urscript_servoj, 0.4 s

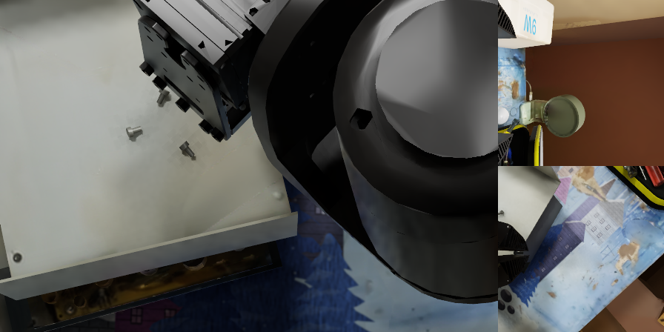R joints -70 -26 100 -125 -159 -59 -79, 311 -21 121, 0 1 -100, -75 -66 -1, 4. L joints 21 10 4 -137 9 38 -5, 471 223 213, 95 -16 -28, -17 -99 0, 94. Camera 152 -18 854, 18 3 -98, -8 -100 -4
servoj([-1.2283, -0.4623, 1.7407, -2.1882, -2.7719, -1.0377, -1.3814]) # right
rq_move(245) # right
servoj([0.3587, 0.1810, 0.0660, -2.3879, 0.1646, 0.6602, -0.0920]) # left
rq_move(0) # left

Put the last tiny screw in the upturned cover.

servoj([-1.2686, -0.3098, 1.7718, -2.0870, -2.8265, -0.9813, -1.3630]) # right
rq_move(255) # right
